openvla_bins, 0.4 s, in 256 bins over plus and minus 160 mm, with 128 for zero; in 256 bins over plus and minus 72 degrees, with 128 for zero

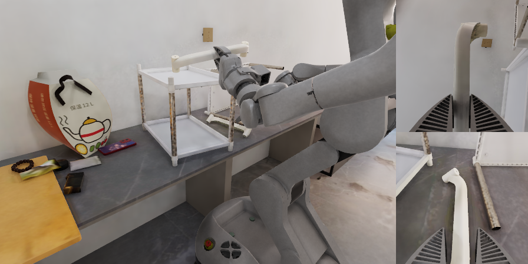R 236 -70 1270, -44 44 78, 75 -31 59, 50. L 65 -266 790, -26 -65 71, 1 74 68, 26. Camera 503, 0 -92 -39

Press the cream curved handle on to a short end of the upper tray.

129 127 127 128 128 128 106 128 147 139 125 120 139 0
